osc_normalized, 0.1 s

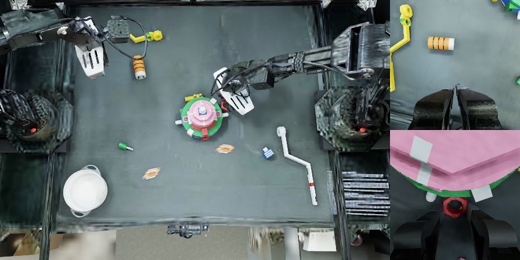R 60 -107 13, -1 0 -100, 85 52 -1, 31. L 126 242 173, 6 -19 -98, -96 -27 -1, 0. Camera -264 -1 990, 24 0 -97, -1 -100 0

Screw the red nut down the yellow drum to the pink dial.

[0.001, -0.009, 0.084, -0.006, 0.000, 0.046, 1.00, 0.000, 0.000, 0.000, 0.000, 0.000, 0.000, 1.00]
